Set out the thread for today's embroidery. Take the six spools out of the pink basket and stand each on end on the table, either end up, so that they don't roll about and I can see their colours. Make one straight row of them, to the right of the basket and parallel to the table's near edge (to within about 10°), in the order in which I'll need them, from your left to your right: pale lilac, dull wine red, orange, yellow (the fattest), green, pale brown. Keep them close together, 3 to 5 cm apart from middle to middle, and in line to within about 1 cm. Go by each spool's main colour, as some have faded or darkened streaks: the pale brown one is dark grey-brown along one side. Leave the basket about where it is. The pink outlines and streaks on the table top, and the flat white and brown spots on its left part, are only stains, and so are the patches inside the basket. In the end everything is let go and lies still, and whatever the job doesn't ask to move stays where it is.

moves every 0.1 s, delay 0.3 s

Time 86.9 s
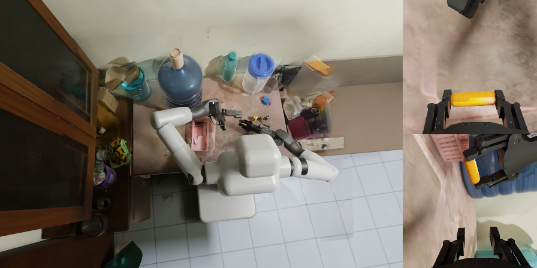C573 R565825373412515546494403522032e669783286 L543827369534594497498498400054e457728337

R495495499 L506494504
hold
hold
hold
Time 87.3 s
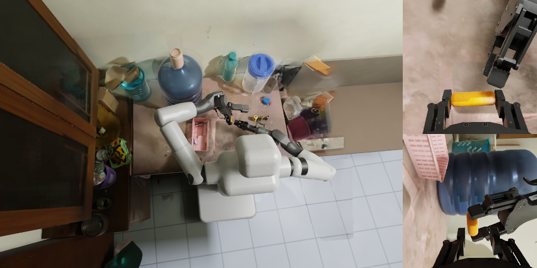C573 R556815370409506541495400503032e667785286 L551817373537593497492500400054e462724339

R493503506e493509503
R477506515e481524510
R472504517e477526513
R484500509e487513508
R497500503
hold
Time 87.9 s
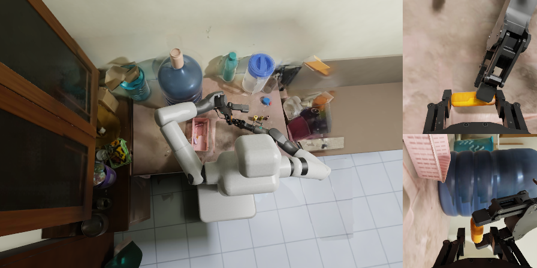C573 R551817373409506542494400503032e664789288 L551817373537593497492500400054e462724339

hold
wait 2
R500501500500500500476
R500500500500500500476
R500500499500500500486
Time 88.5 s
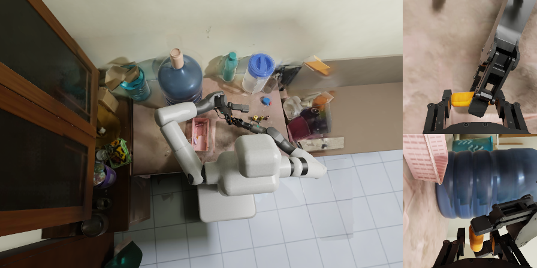C573 R548817375409506542495400503032e661792290 L551817373537593497492500400054e462724339

R500499500500500500493
R500499500500500500493
R500499500500500500493
R500499500
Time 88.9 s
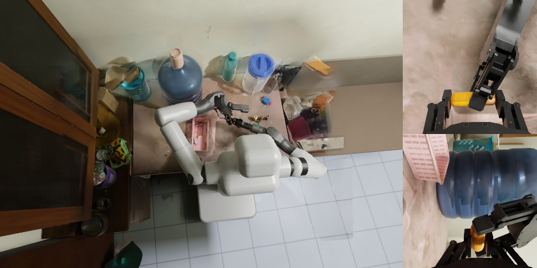C573 R548817375409506542494400503016e661792290 L551817373537593497492500400054e462724339

hold
hold
hold
L500500501500500500518
L500500501500500500518
L500500500500500500513
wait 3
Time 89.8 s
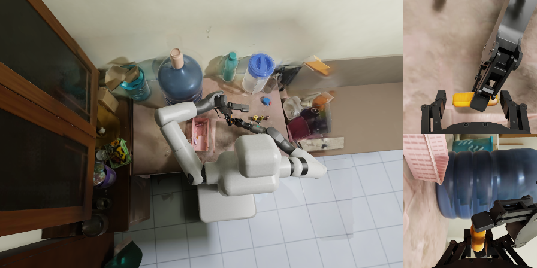C573 R548817375409506542495400503016e661792290 L551817374537593497492500400070e462724339

hold
L492479500
L483458501
L488467506
L497488504
hold
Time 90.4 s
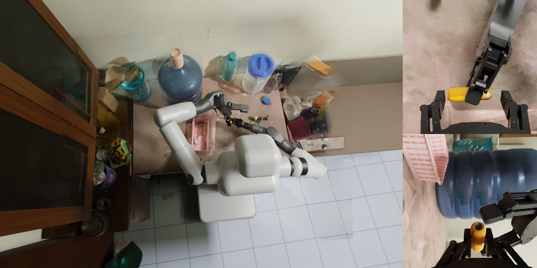C573 R548817375409506542495400503017e661792290 L549813372537593495492498400071e461722338

hold
hold
hold
R498502502497504504490e495505494
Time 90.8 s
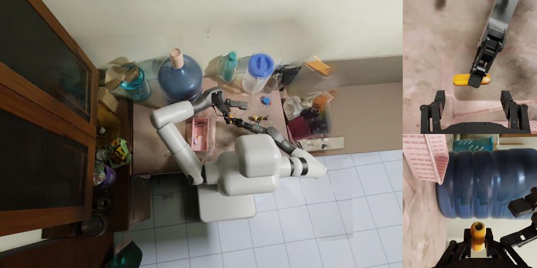C573 R548817375409506542495400503017e660793289 L547807373537593497492499400071e459718335

R497506507487512512490e484515482
R500518510475521519490e472524466
R506532509468527521490e465524456
R510540503468525519490e466518456
R508533498478516512490e476509469
R505516498491507504490e490503486
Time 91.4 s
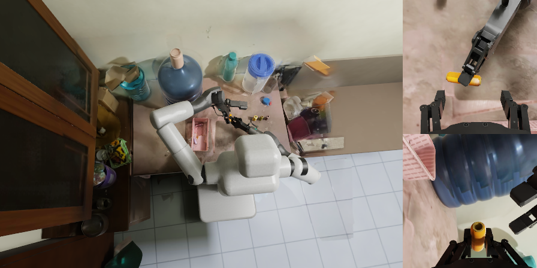C573 R549821379420501560518405525017e654799282 L547807373537593497492500400071e458718335

R502504500498502501490
hold
hold
hold
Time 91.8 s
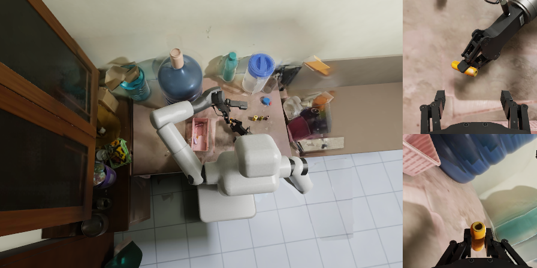C573 R551831379433507574538418542017e645803271 L547807374537593497492500400071e458718335

R501496503499502502490e498501498
R506488511496509509490e490504493
R515481521492517517490e480507487
R525479527489524523490e471509482
R537485527486530526490e464508478
R545496521482533528490e459506475
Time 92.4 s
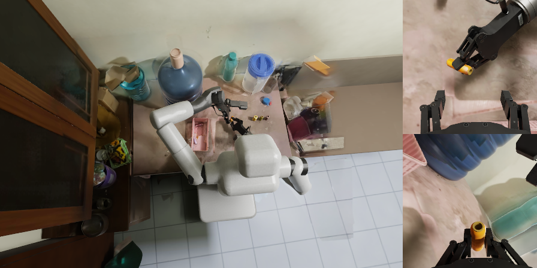C573 R554828383440505580550424542017e641804269 L547807374537593497492500400071e458718335

R549510513480533529490e456503475
R547520502479530527490e456500476
R540528492479527524490e459496478
R531528487481522520490e464495483
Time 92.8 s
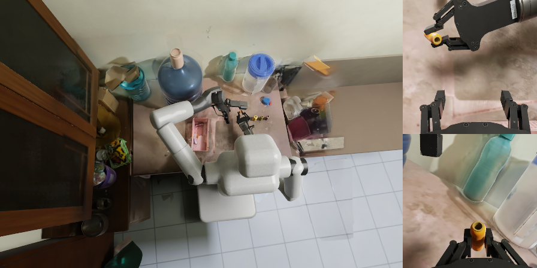C573 R570825393479509597589460523017e627807260 L547807374537593497492500400071e458718335

R520524486485516515490e472495487
R512514490492510509490e483496492
R504505496497504504490e494498497
R501501499
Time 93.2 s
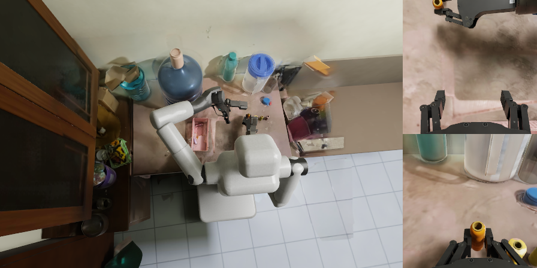C573 R585836389507534594600494495017e611806253 L547807374537593497492500400071e458718335

hold
hold
hold
L494504502501498501500e497501499
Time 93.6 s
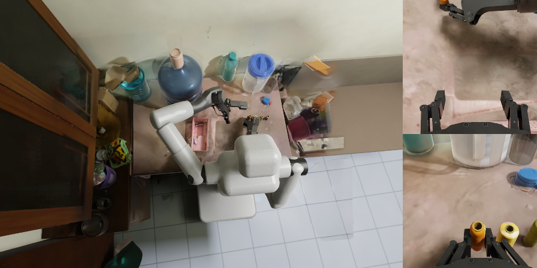C573 R587838388511540591599500489017e608805251 L547807374537593497492500400071e458719335

L477516507503494505500e490505495
L454532509505489510500e483510491
L435543506506485514500e477514487
L424546499507484517500e474516484
L423542493507486518500e475516482
L430534487505489517500e478515483
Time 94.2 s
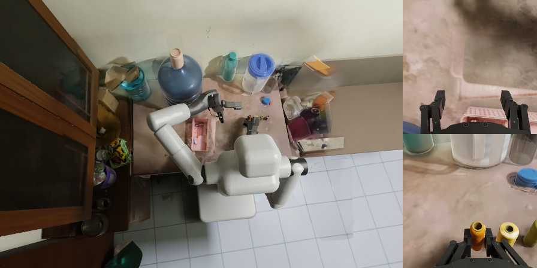C573 R587838388511540591599500488017e608805251 L533815378527596508504508400071e453721332

L445525485504492513500e483512485
L467516488502496508500e489507490
L487508492500499503500e496504496
L498503497
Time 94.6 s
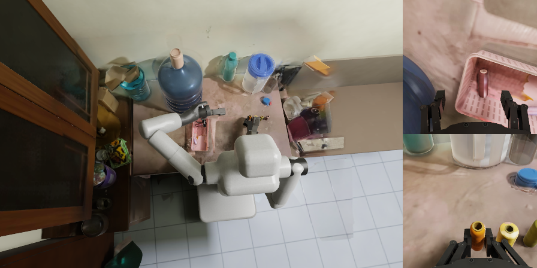C573 R587838388511540591599500488017e608805251 L503829378500597523519523404071e444726326

L499502498
L500502498
L500502498
L500502499
